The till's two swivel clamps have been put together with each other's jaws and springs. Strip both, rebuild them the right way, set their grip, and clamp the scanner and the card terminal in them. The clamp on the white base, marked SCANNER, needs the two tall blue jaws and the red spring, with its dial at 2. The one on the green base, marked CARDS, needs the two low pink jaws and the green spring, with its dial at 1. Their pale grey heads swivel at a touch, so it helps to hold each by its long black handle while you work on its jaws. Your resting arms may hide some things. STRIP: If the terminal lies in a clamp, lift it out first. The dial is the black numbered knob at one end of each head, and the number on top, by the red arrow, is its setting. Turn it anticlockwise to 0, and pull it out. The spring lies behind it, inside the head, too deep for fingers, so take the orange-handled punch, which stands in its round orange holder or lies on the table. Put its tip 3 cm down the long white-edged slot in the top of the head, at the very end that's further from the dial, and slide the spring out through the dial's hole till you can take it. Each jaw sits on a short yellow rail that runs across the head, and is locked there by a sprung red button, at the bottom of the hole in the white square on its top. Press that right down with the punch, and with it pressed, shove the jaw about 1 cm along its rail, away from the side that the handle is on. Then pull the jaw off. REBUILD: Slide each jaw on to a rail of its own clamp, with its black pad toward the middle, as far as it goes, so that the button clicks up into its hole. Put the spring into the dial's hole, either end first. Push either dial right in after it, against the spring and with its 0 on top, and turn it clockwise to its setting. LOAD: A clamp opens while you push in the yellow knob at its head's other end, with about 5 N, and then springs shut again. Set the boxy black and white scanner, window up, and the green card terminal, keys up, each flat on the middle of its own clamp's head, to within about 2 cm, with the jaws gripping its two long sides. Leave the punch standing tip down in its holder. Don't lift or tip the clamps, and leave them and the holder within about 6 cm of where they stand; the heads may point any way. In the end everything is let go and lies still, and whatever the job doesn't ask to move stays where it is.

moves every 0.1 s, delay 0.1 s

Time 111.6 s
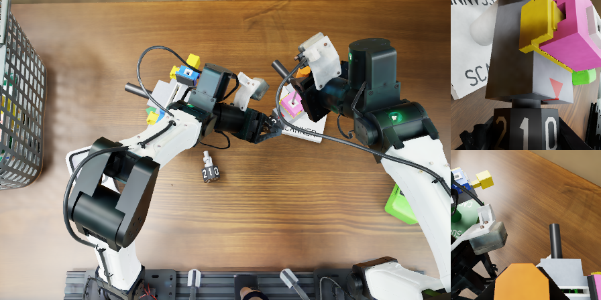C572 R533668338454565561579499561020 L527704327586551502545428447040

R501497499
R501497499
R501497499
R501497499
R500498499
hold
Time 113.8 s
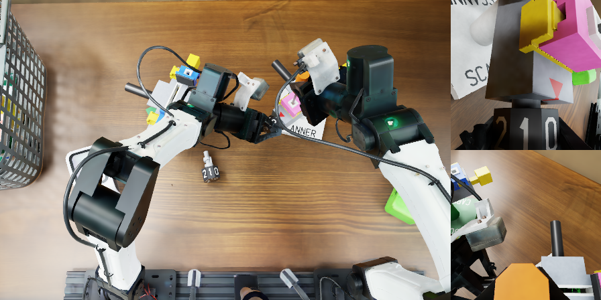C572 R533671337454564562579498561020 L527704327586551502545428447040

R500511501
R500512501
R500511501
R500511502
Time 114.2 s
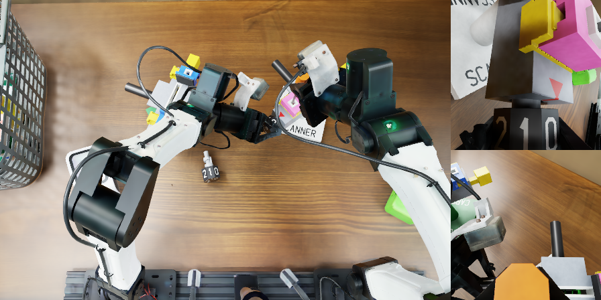C572 R533672337454563563579497561020 L527704327586551503545428447040

R502511500497500500490
R503511498497500500490
R504511496497500500490
R504511494497500500490
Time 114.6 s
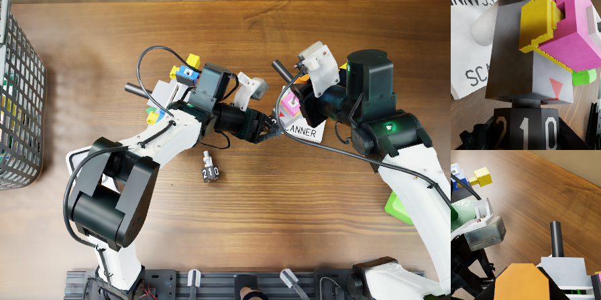C572 R533672337454562563579497561020 L527704327586551503545428447040

R506511493496500499490
R507511492496500499490
R506511493496500499490
R505511494496500499490
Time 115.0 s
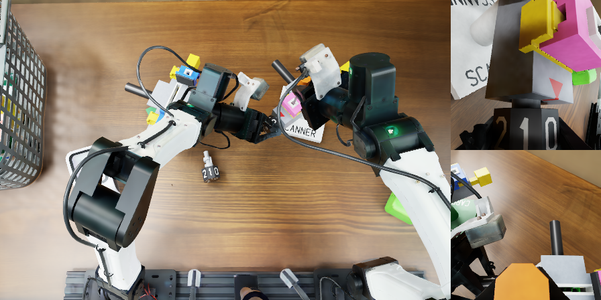C572 R534672336454561564580497560020 L527704327586551503545428447040

R502507497496499499490
R501502499495500499490
R500498499496499499490
R500493501497499499490
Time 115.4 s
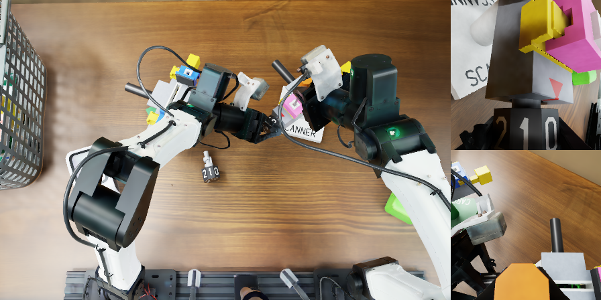C572 R534672335454563563580498560020 L527704327586551503545428447040

R500489502
R499485504
R497481505
R497478505
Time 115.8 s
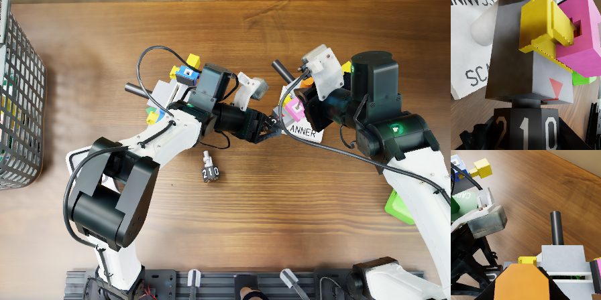C572 R535670334456566561580498560020 L527704327586551503545428447040

R497482506
R497486506
R497490505
R497491505
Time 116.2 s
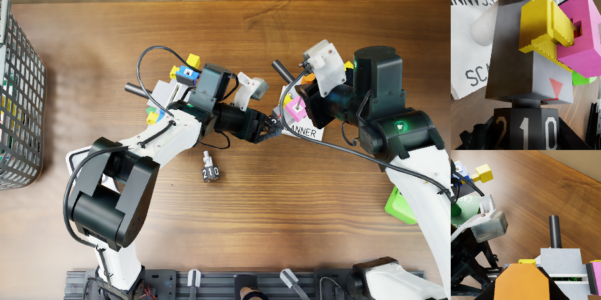C572 R535668334455565561580498560020 L527704327586551503545428447040

R497491505
R497491505
R498493503
R499496502
R500498501
